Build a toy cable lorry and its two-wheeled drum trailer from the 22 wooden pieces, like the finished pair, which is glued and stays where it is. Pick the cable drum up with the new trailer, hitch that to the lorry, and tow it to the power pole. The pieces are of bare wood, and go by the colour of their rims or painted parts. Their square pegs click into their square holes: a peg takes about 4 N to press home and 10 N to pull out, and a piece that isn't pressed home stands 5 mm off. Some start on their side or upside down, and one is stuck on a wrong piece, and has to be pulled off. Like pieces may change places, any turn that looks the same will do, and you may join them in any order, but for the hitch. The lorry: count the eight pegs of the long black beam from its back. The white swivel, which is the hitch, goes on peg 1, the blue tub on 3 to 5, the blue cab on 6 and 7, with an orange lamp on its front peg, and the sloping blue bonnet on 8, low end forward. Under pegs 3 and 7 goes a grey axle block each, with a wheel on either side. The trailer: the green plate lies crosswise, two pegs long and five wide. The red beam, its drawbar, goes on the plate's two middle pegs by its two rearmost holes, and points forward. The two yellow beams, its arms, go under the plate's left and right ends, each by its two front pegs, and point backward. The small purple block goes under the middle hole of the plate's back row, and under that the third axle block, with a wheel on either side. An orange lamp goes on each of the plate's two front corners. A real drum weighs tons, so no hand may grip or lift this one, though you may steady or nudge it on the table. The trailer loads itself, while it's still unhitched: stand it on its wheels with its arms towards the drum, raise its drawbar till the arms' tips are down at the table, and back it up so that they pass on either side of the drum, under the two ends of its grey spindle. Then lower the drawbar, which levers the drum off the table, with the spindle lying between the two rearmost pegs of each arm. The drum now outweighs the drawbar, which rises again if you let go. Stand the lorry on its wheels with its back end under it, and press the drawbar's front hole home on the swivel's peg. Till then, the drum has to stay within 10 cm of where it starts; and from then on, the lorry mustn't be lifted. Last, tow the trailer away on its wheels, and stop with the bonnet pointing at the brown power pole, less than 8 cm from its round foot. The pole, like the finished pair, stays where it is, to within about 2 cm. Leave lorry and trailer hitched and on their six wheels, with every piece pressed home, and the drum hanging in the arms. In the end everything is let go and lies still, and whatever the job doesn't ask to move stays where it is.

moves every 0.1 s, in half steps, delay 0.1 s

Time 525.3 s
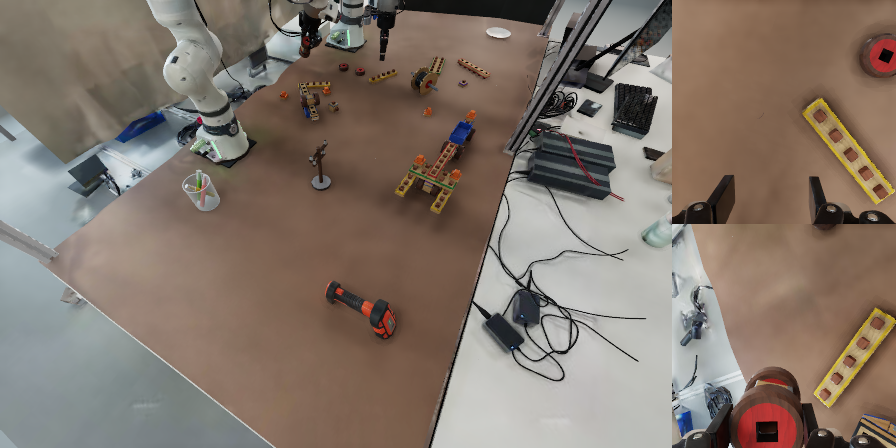C556 R464640587473583548552554435052e404525488 L548656586501600499513500599055e524525684

R514424423524516522490 L432450497484524500500
R516414416526518528490 L405434499479532500500
R519410411528520531490 L388422500475538498500
R517418421526518528490 L393422503473536496500
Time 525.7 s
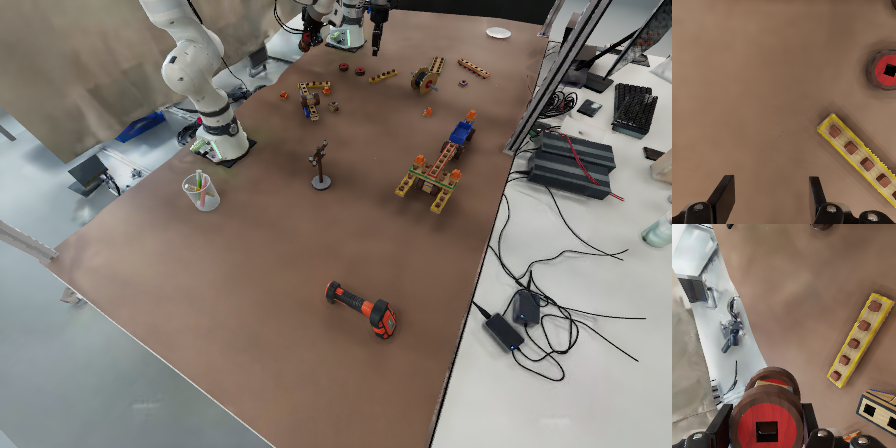C556 R467631577467573560539568438052e396524487 L538649583499600494526507596055e519524689

R513430434521514525490 L406428506474534493500
R506440448518510521490 L421438506475530492500
R501450460515508518490 L429444502475528492500
R500454466514506517490 L429448499475526492500
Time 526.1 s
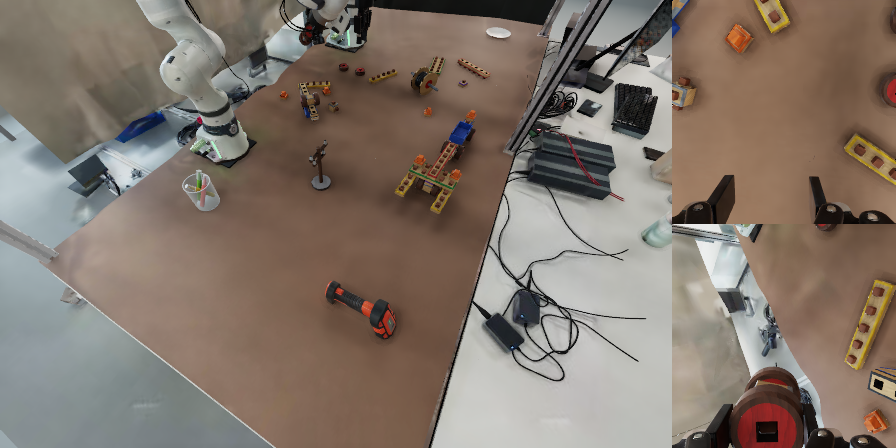C556 R470622566464561570524579444052e394524485 L522638583498599484543515589055e511523701

R501458467512506514490 L429450497475526492500
R503464472509506514490 L428450495475526492500
R502468477506504510490 L428450495475526492500
R500470482505504509490 L430450494475526492500
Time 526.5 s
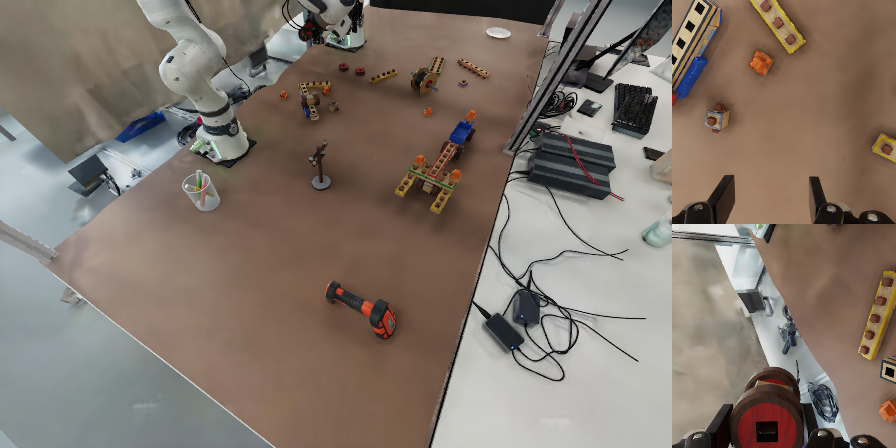C556 R470618562462554575517584448052e395523484 L510629582498597475556521580055e508523710

R501476489504502507490 L428450492474526491500
R499480493502502506490 L428450492475526489500
R499482496 L428450492475526489500
R500484497 L428450492475526489500
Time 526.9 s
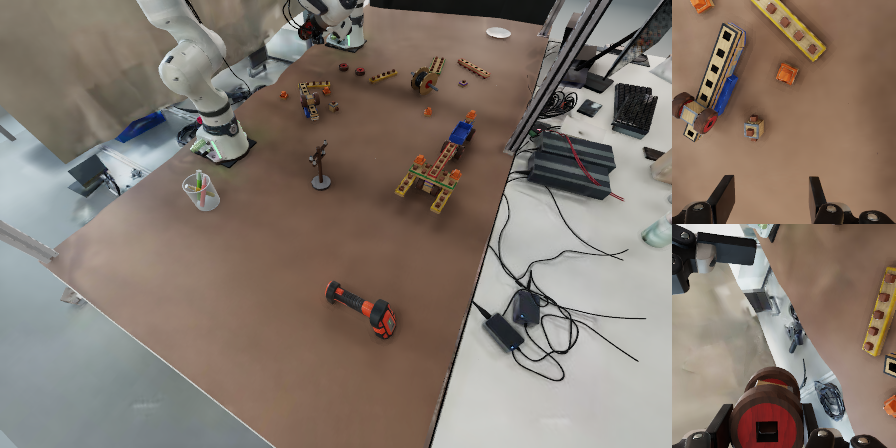C556 R470617560461552576515585449052e395523484 L497620581498594465570526567055e505525717

R500484497 L429448489475526489500
R500484497 L427448488475526489500
R500486497 L426446486476526486500
R502488499 L426444483476526486500
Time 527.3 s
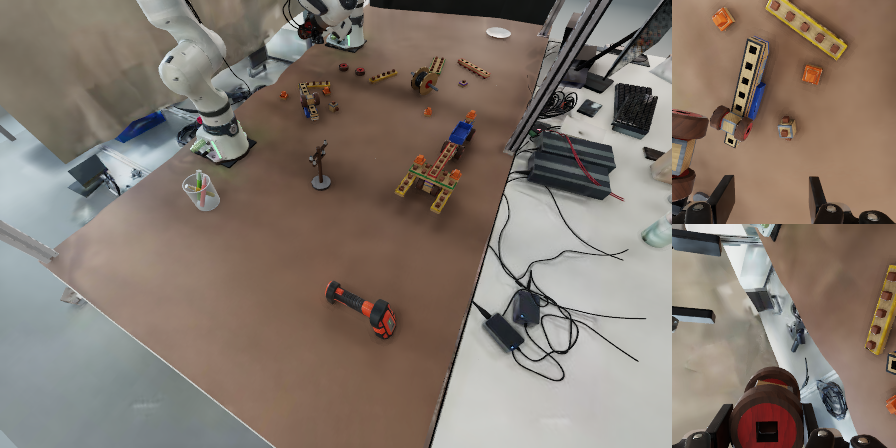C556 R470616560460551576514585450052e395523484 L487613580497591458578528555055e504526722

R503492500 L426444481476526486500
R501494502 L428448477476526484500
R501496502 L433456473476524484500
L442464471479520484500
